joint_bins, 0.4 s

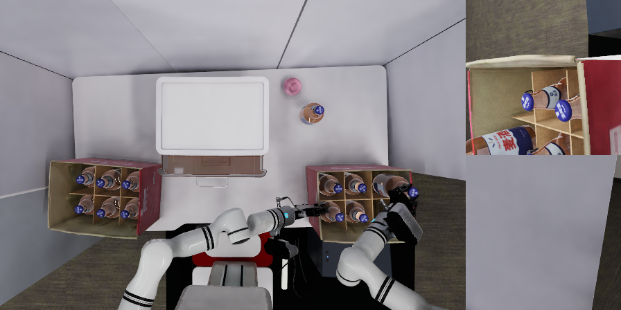R joints 39 40 -146 -126 35 93 130, 346 -521 372, 45 -68 -58, -83 -55 0, 27. L joints -93 -115 151 54 -100 -21 114, 289 -290 260, 5 -77 -64, -3 64 -77, 18. Camera 483 -62 1400, -2 3 -100, -2 -100 -3

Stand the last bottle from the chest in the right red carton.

122 144 118 136 111 128 134 0 128 128 128 128 128 128 128 0
